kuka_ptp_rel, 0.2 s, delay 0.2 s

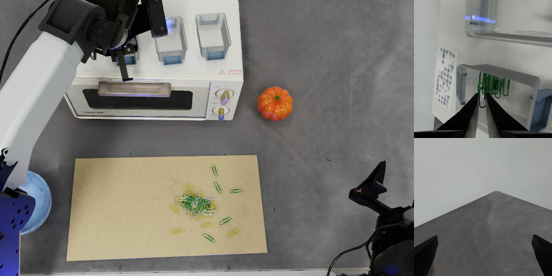R joints -35 2 10 -10 -12 18, 210 -403 197, 91 -40 -7, -41 -86 -30, 88. L joints -29 120 131 -66 -16 56, 480 101 248, 61 -1 -80, -78 -19 -59, 6. Camera -5 2 857, 41 -8 -91, -3 -100 7

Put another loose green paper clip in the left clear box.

L: PTP_REL {A1 0.05, A2 -0.01, A3 0.05, A4 -0.06, A5 0.02, A6 0.03}
L: GRIP(0.0)
